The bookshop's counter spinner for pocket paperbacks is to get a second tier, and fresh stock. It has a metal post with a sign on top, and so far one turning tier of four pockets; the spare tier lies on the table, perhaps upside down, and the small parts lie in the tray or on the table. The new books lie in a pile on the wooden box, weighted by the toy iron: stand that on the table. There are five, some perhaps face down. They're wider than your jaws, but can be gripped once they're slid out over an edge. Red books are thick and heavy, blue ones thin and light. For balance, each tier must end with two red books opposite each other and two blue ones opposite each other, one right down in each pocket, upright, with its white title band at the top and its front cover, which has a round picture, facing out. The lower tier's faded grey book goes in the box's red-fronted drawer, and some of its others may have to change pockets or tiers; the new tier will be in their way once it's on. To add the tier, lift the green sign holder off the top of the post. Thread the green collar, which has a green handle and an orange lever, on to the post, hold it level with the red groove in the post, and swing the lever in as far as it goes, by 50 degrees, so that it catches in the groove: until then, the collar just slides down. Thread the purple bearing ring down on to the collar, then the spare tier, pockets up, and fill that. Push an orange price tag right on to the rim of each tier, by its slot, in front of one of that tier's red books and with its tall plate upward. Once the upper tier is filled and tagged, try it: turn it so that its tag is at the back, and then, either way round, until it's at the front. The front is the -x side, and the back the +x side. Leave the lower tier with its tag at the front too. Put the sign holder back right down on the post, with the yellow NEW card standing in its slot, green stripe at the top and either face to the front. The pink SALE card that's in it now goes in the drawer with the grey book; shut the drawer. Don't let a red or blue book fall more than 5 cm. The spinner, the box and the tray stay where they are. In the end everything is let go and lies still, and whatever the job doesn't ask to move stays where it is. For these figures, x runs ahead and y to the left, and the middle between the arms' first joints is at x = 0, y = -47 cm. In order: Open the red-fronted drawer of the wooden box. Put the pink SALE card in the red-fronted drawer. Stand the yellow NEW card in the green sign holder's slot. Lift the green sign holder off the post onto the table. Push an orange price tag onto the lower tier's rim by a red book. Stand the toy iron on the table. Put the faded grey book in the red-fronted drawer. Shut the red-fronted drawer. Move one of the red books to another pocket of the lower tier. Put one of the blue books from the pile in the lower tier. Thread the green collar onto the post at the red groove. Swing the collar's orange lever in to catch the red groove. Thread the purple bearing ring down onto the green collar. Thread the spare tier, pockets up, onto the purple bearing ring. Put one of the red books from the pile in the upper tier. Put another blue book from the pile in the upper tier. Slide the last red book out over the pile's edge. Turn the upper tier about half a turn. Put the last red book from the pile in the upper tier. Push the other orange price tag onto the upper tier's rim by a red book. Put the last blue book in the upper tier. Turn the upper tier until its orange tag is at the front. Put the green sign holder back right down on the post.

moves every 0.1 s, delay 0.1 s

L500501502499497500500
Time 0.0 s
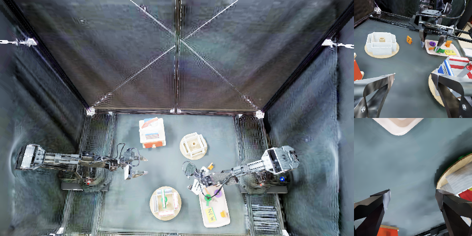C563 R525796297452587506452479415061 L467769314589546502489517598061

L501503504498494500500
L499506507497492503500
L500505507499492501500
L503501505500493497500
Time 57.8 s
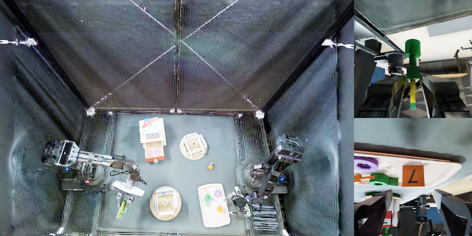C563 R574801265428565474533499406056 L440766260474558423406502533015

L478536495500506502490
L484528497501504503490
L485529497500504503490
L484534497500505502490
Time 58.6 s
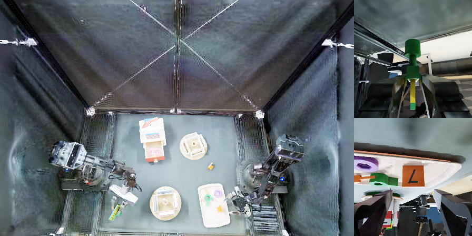C563 R574801265428565474533499406056 L428784258464558427411502546015

L493525499500503502490
L494522499501502503490
L495518499501502503490
L495515500501502503490
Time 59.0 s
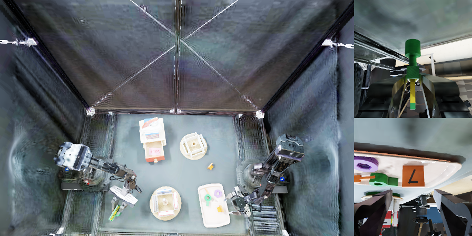C563 R574801265428565474533499406056 L426791257462558428413502549015

L496514500
L496514500500501502490
L495514500
L495513500500501502490
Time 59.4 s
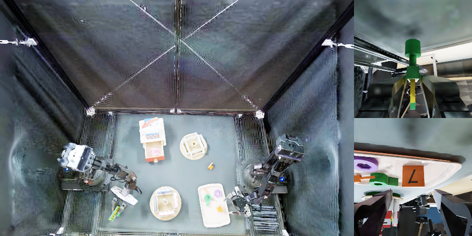C563 R574801265428565474533499406056 L426794257460558429414502550015

L495510500501501503490
L496508500501501503490
L497506500
L497505501
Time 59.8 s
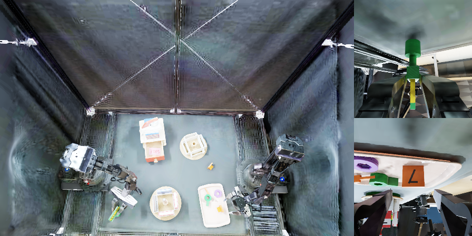C563 R574801265428565474533499406056 L425796257459558429414502551015

L498505501
L498505501
L498504501
L499502500
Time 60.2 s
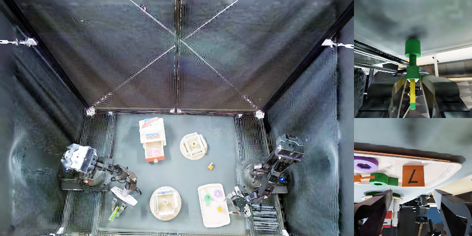C563 R574801265428565474533499406056 L425797257459557429414501551015

hold
hold
hold
L499503500
L500506500
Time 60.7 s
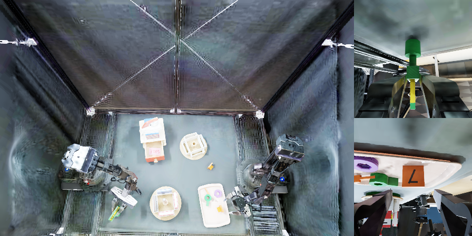C563 R574801265428565474533499406056 L425797257458557430414500551015

L500507500
L500507499500499501490
L500507499
L499507499
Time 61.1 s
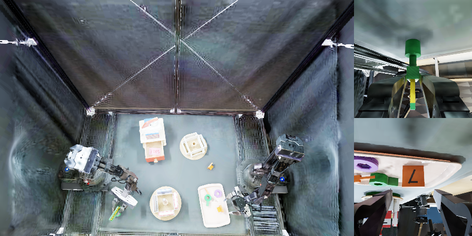C563 R574801265428565474533499406056 L424799257458557429414500551016

L500500500
L500500500500500500490
L500500500
hold
L500500501500500500519
L500500501500500500519
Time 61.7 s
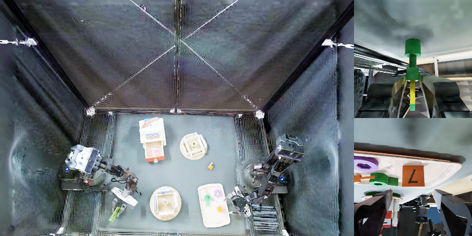C563 R574801265428565474533499406056 L424799257458556429414500551017

L500500501500500500515
hold
hold
hold
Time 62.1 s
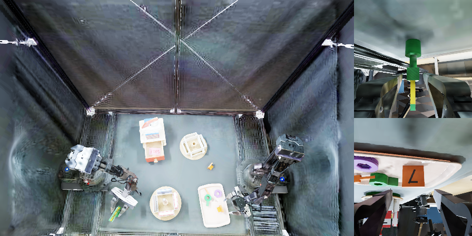C563 R574801265428565474533499406056 L424799257458556429414500551033

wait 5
R496506498
R491512497
R492511499
R491509498
R492509496501500501500
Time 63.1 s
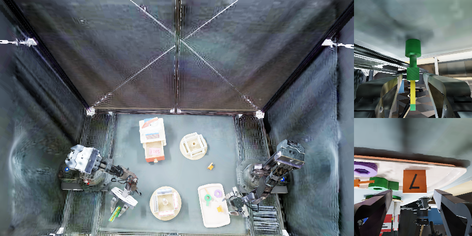C563 R572804265428565475533499406056 L424799257458556429414500551033

R491509497
R492506497
R493504497
R493504498
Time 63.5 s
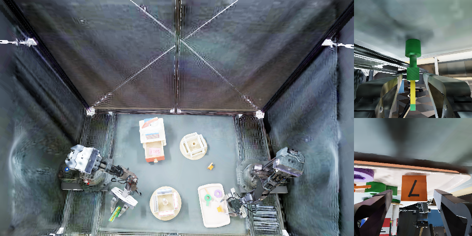C563 R570807264428565475533501406056 L424799257458556429414500551033

R493505497
R493505497
R495503498
R496500499
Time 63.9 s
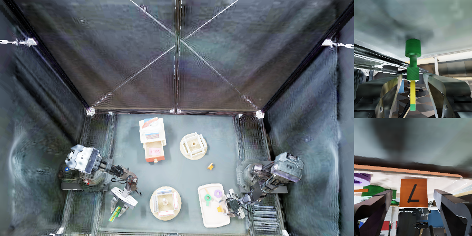C563 R569809263428565475533501406056 L424799257458556429414500551033

R497499500
R497498499
R498499500
R498498500499501501460
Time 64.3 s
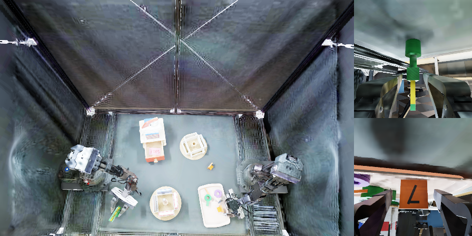C563 R568810263428565475533501406056 L424799257458556429414500551033

R498499500499501501460
R499500500499501500460
R499500500500500500463
R500499499500500500463
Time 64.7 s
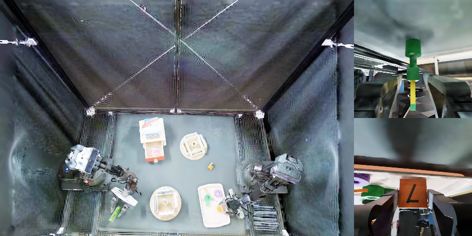C563 R568809263428564475532500405037 L424799257458556429414500551033

R500500499500500500463
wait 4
R501489500 L505493509
R500479501 L510486518
R499469500499501499490 L515477522
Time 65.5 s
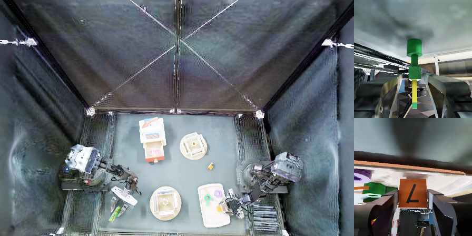C563 R568807263427564476532502405037 L424798258457556429414499551033

R497464500498503499490 L516471521
R485471505497505499490 L512466517504502495500
R473480511497507499490 L509463514507503492500
R469487514498506499490 L506466510507504491500
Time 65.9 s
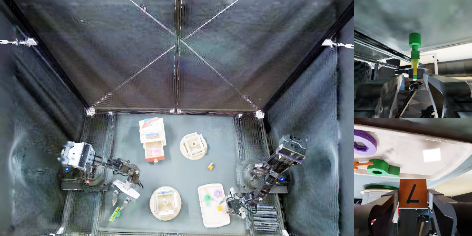C563 R565797264427564477531502405037 L428788265458558430414500551033

R467495511498505500490 L507469516508504489500
R466504509499503500490 L509470522509505488500
R468507508500502500490 L510472524509505488500
R466510508501502500490 L512474526509504488500
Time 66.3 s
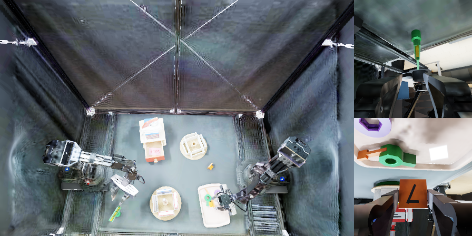C563 R555796269426564481524499403037 L429779270461567437417504555033

R464513508500503501490 L512476529510504487500
R463513508500503501490 L513477530510504488500
R462513507501502501490 L513478531510504488500
R460511506501502501490 L513479531509504488500
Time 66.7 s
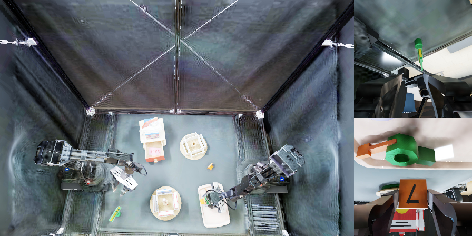C563 R542801272426565485519499402037 L432770281468580448421508561033

R458511506500503501490 L513479533510504487500
R471507504 L511485523507502491500
R471504502500503501490 L511485523507503491500
R465503499500504501490 L513483527508504489500
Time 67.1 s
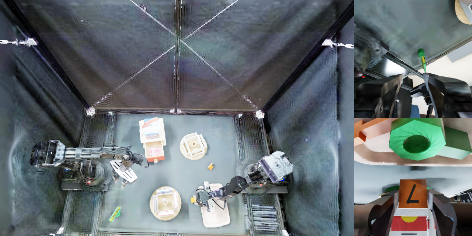C563 R530805274425565488516500401037 L434765290475587457425511565033

R458503500500505501490 L514481532509504487500
R471501501499504501490 L511486523507502491500
R486499501 L512486525508503491500
R495498501 L514483531509505488500
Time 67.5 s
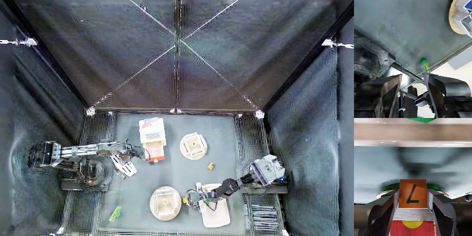C563 R520807274424565491512501401037 L437761299483592466429513569033

R497497500 L514482534510504487500
R497497501 L514481536510503487500
R498497501 L516481538511504486500
R498497501 L516482536510504487500
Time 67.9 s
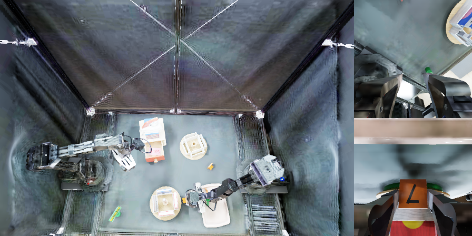C563 R519807274424565491512500401037 L440756310493597476435514574033

R498497499 L516482537511504487500
R499498499 L517482539512504486500
R499498499 L516483537511503487500
L516482538511503487500
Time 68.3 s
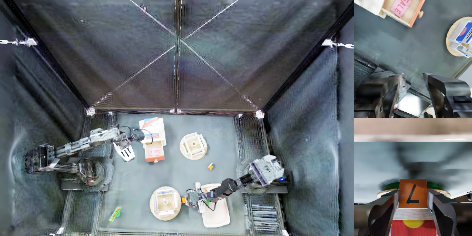C563 R519807274424565491512500401037 L443752322506599487441514579033

L517482540511504486500
L517483537511504486500
L517483539511504486500
L518483540512504486500
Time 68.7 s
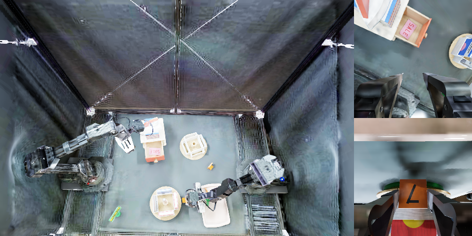C563 R519807274424565491512500401037 L447748334519598497447513584033

L517484538511503487500
L519485539512503487500
L521486541512504486500
L520486538511504487500
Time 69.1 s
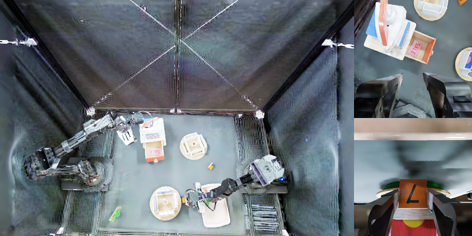C563 R518807274424564491512500401037 L451746345530595506452510587033

L521489539511504487500
L522490538511504487500
L521492536510503487500
L515494525507502491500
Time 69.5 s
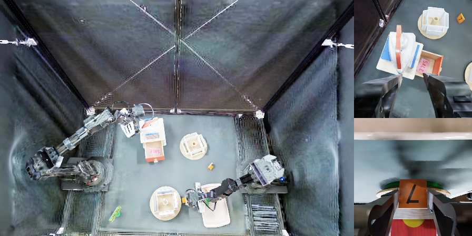C563 R518807274424564491512500401037 L457743358545588515459505591033

L514498519506502493500
L515503515506502494500
L514505514505501494500
L512504512504501494500
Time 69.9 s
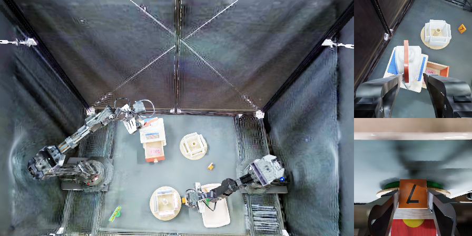C563 R518807274424564491512500401037 L461744364553583520462502592033

L510503512504501495500
L509502511504501496500
L509501510504501496500
L509501509503501496500
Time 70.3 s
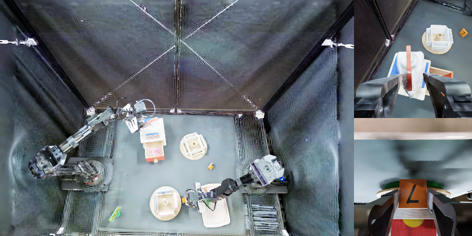C563 R518807274424564491512500401037 L464746367557579522463501593033

L509501509503501496500
L507500508503500497500
L505499506
L504498504
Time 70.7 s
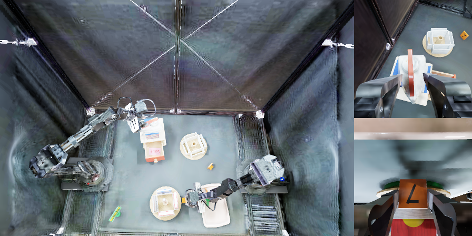C563 R518807274424564491512500401037 L466747369559577523464500593033

L503498504
L503497504
L503498503
L502498502
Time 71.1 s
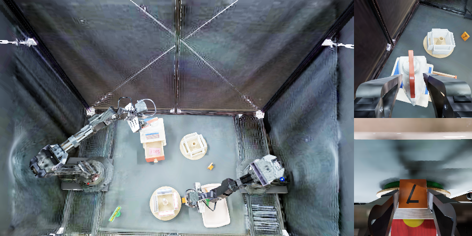C563 R518807274424564491512500401037 L466747369559577523464500593033

L501497501
L501497501
L501497500
L501497500
L501497500
L501497500
hold
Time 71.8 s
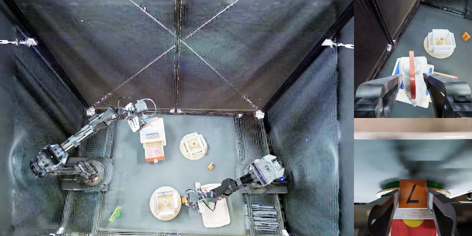C563 R518807274424564491512500401037 L466747370560577524464499593033

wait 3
R497500500
R495500500
R494499500
R495501501501499500490
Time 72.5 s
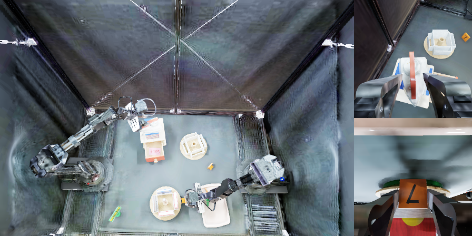C563 R518806274424564491512500401037 L466746370560576524464499593033

R495502501
R494502501
R500500500
hold
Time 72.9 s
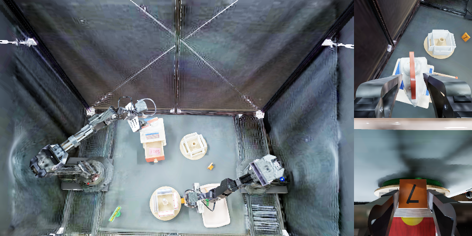C563 R517806273424564490513500401037 L466746370560576524464499593033

hold
hold
hold
R502501500
